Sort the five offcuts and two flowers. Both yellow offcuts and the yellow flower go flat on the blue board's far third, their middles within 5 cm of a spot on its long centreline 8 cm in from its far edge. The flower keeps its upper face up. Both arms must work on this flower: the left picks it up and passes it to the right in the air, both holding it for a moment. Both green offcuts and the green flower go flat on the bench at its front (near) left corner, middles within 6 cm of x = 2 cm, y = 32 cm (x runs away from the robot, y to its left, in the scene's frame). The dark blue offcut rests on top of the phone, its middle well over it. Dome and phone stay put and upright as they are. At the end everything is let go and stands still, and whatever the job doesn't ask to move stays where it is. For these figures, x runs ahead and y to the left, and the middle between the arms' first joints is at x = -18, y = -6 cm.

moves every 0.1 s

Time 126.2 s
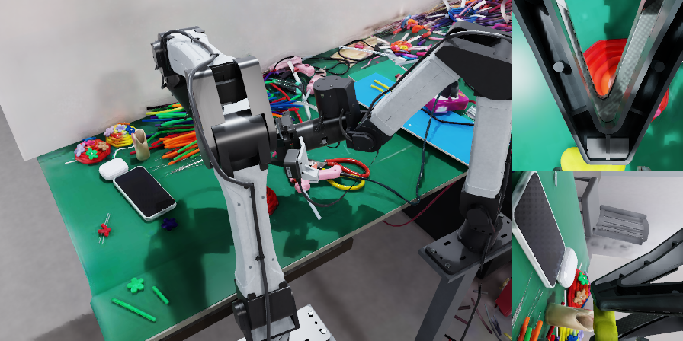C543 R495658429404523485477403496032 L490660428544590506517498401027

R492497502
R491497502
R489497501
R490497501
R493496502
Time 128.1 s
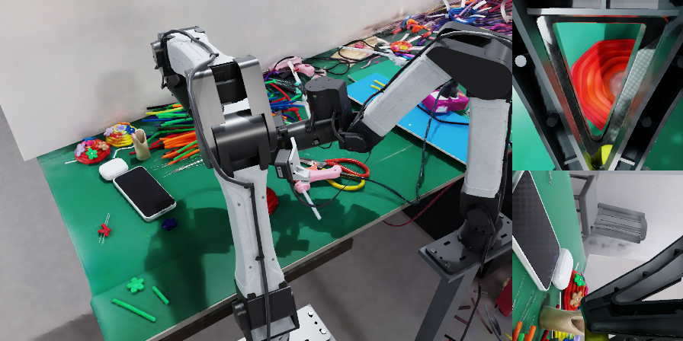C543 R491658429404522485478403496021 L490660429544590506517498401027

R499499500500500500490
R500499500500500500491
R500499500500500500492
R500500500500500500494
R501501500499501499495
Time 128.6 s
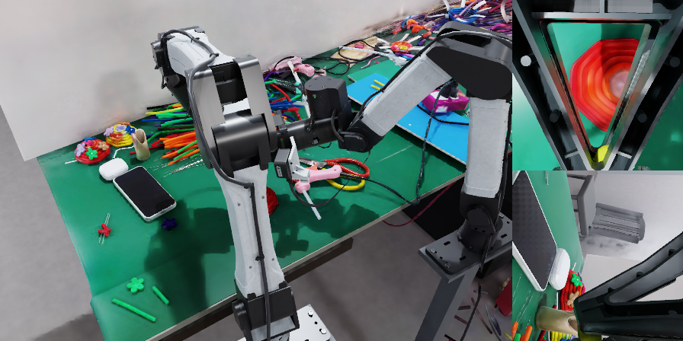C543 R490658429404522485479402496008 L490660429544590506517498401027

R501501500499500499495
R501501500499500499495
R501501500499500499505
hold
hold
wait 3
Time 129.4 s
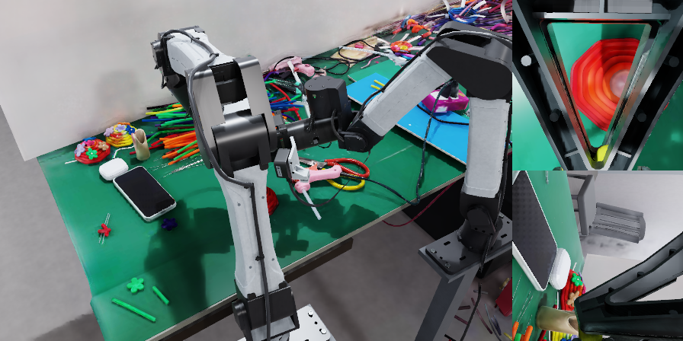C543 R490658429404522486478402496007 L490660429544590506517498401027

L500500500500500499529
L500500500500500499529
L500500500500500500515
hold
R500498500
R500498500
R512496502 L491500500
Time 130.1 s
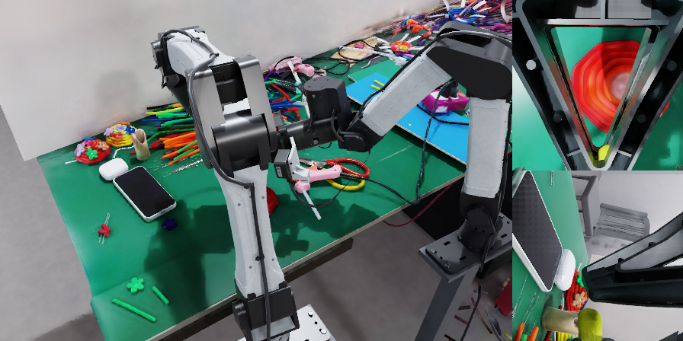C543 R490659429404523485477403497007 L490659429544589506517499401055

R524493504 L484499500
R537491508500502500500 L484501503499496501500
R544491514500504499500 L484507505497491501500
R537494511500503499500 L488510505495491501500
R535497514500506497500 L491511507494487502495
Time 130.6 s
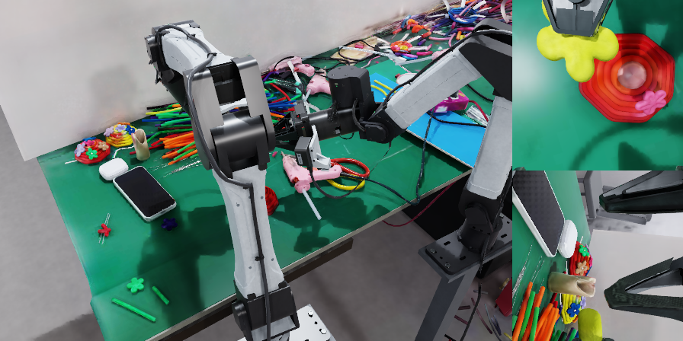C543 R501655434403524491476403500007 L488657429543590509520500402055

R536500518499509495500 L491513510494484503495
R537499523499511495500 L492515509493483503500
R537497526500513496500 L494516508492482502500
R537500528500514495500 L497517508491481502500
R537502527499514494500 L499517507491481502500
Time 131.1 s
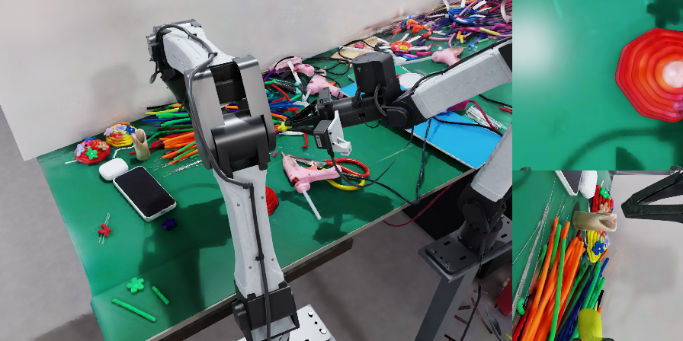C543 R516653445405532506469406511007 L486657435537591516539501408050

R537502528499514493500 L500518506490481502495
R537502529500515493500 L500519505490481502495
R535499529501514494500 L499519505490481502500
R533497531502514495500 L499519505490481502495
R533496533502514495500 L499520506490480502495
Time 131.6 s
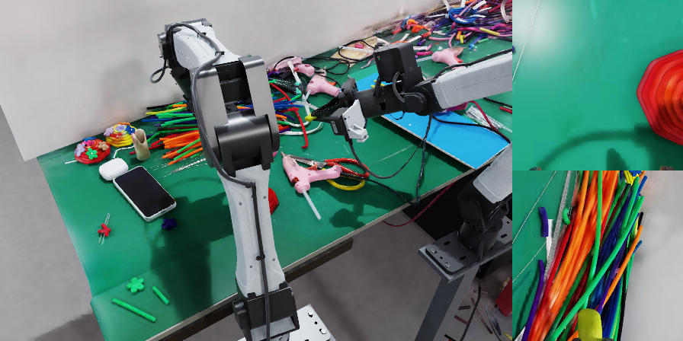C543 R530656456413543522462411524007 L486658440531593519556498417042

R530493534502514495500 L499520506491481502500
R530491535503514495500 L498521506491480502500
R530492537503514495500 L498522506490480502500
R530493536503514494500 L498523505490480502500
R530496536502514494500 L498525507490481503495
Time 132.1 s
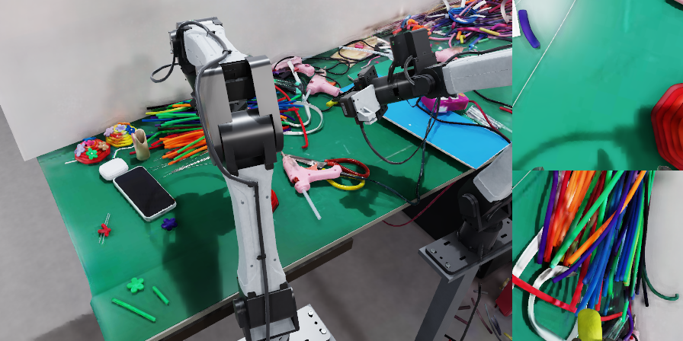C543 R542655469423551538461415535007 L488659444524594522572498431040

R530500537501514493500 L497526510490480503495
R530504536500514493500 L496527510490481503500
R530506537500514492500 L495525512491480503495
R530507538499515492500 L494521515493480504495
R530507538499515492500 L494519516493481504500
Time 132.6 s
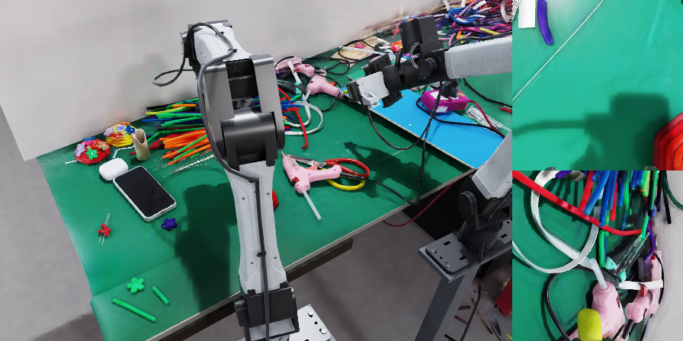C543 R553657482436559550462420546007 L489663448518596520584495447032

R531508537499515492500 L495520515493481504500
R531509538499515492500 L494521513493480505500
R531509537498515492500 L494521512493480505500
R532510537497516492500 L493520513494480505495
R533510537497516493500 L493521513494480505495
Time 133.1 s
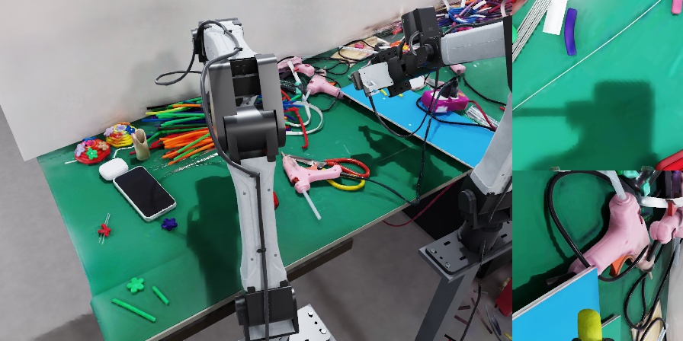C543 R564661496453566558464425556007 L489665452511598518594496465029

R532509537498516493500 L493521512494480505500
R530515537497516493500 L493524514494483505500
R527519536497516493500 L494526515495486504500
R522518527497513495500 L494525512495490504500
R515520521499509497500 L494527511495493503500
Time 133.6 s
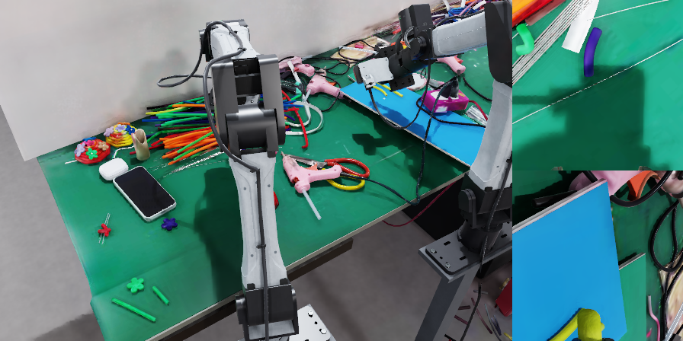C543 R572667508469572562469431565007 L489669457506598517598498479028

R509519518501505498500 L493526512496495503500
R506521517501503499500 L494527511497496503500
R505515511 L494524508497497503500
R505512509 L495520505497497503500
R504510509 L495518503496498503500
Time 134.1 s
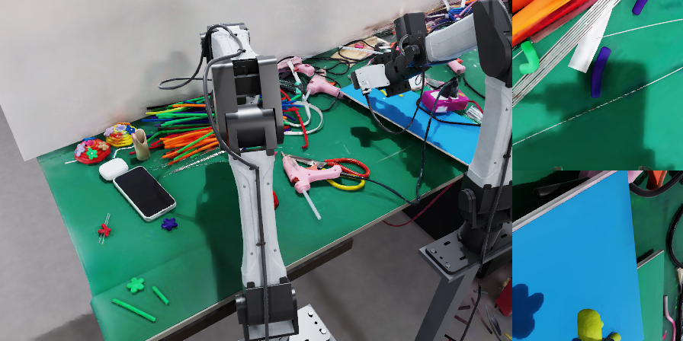C543 R573673512471572563470431565007 L489671459505598517598498481028

R504512508 L495517503497498503500
R504514506 L495517502497498502500
R504513505 L495518502496498502500
R505514503 L495518501496498503500
R505515502 L495518502496498503500
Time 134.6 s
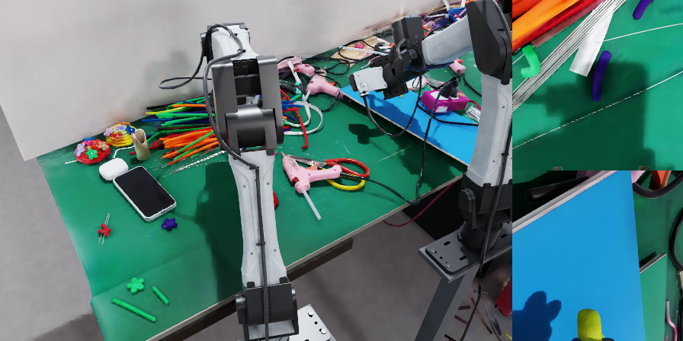C543 R572676514471571564470430565007 L489671460505598517598498481028

R505515500 L495518501496498503500
R506515498 L495518501496498502500
R506514497 L495518501496498502500
R506513497 L495518501496498502500
R506514497 L495518501496498503500
R506513496 L494517501496498503500
R506513496 L494518501496498503500
R506512497 L495518501496498502500
R506512496 L495518501496498502500
R506512497 L495518501496498503500
R506512497 L494518501496498503500
R506512496 L495518501496498503500
R506512497 L495518501496498502500
R506512497 L495518501496498502500
R506512497 L495518501496498502500
R506512497 L495518501496498503500
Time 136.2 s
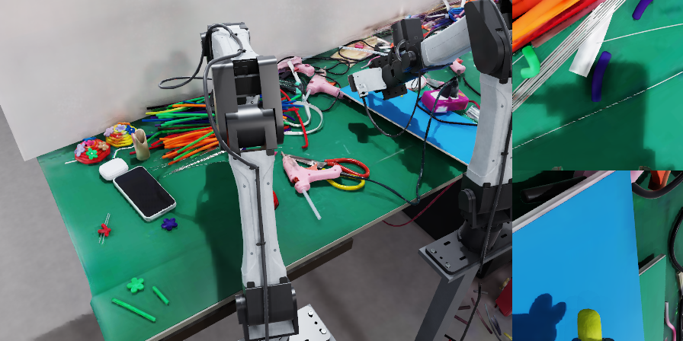C543 R572677515471570565470429564007 L489672460505598517598498481028

R506512497 L495518501496498503500
R506512496 L495515500497498502500
R504509496 L496511501498498502500
R502505498 L496510501498498502500
R501502499 L496510501498498502500
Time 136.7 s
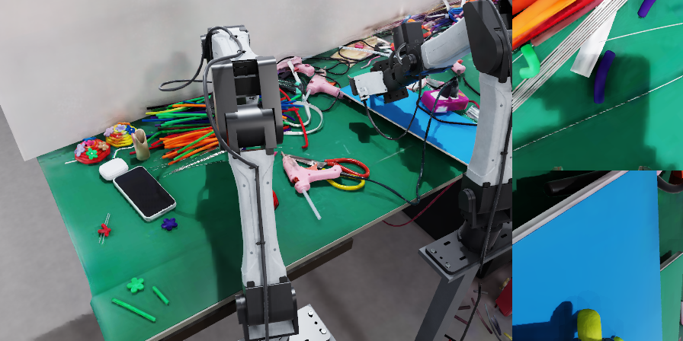C543 R573679515472572564470430565007 L489673460505599515598498481028

R501502499 L496510501498498502500
R501502499 L496510501498498502500
R501502499 L497510501498498502500
R501502499 L497509501
R501502499 L498505501
R501502499 L499503501
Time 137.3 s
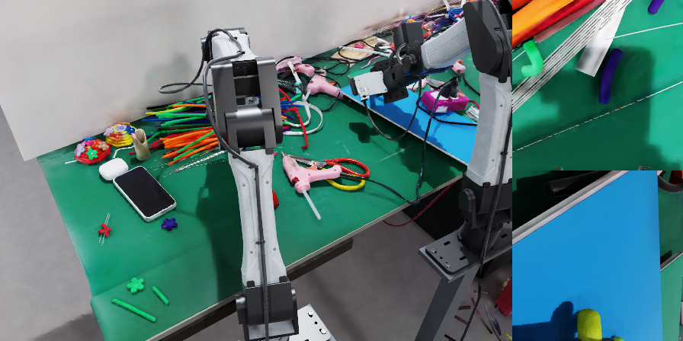C543 R573679515472572564470430565007 L488675460504599514598499483028

R501502499 L499503501
R501502499499500500514 L502513504500501500495
R501502499499500500513 L504523507500501500495
R500501499499500500508 L506533505
L507540500496501500500
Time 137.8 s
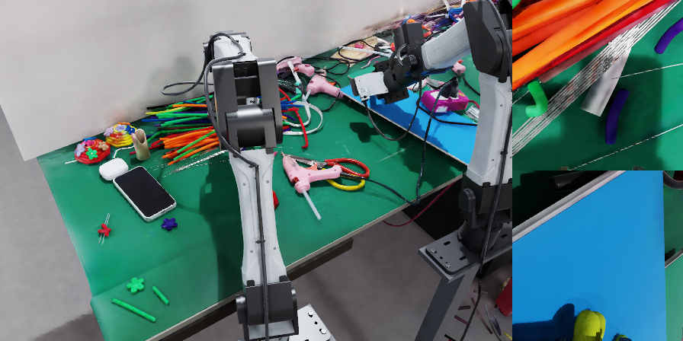C543 R574680515472572564471430565020 L489679464503598518598500482023

R500496495 L506541496494501500500
R502492492 L504539495494500500500
R503487489 L503537489493500500500
R504480488 L502535483491500499500
R504475489 L501527483492500499500
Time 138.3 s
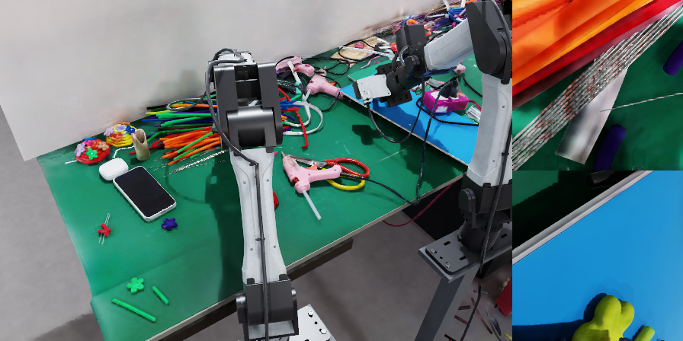C543 R576680511473574561471433568020 L490690464504599514598499481023

R502470491504499501500 L501519488494500500500
R502460492504498501500 L500514490495500500500
R501456491504498501500 L500514490495500500500
R500457495505498501500 L500513491496500500500
R498457499506498501500 L501513491496500500500
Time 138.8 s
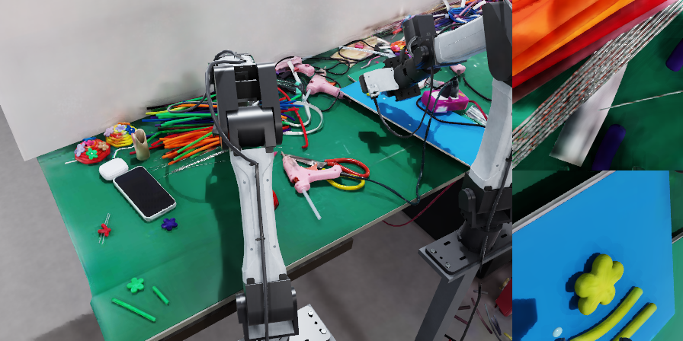C543 R578673506474576560471435570020 L490690463504599513598499481023

R498459500506497501500 L501514490495500500500
R498458503507498501500 L501514490495500500500
R497456506508497502500 L500513491496500500500
R496458506508497502500 L500514491496500500500
R496461506508497502500 L501514490495500500500
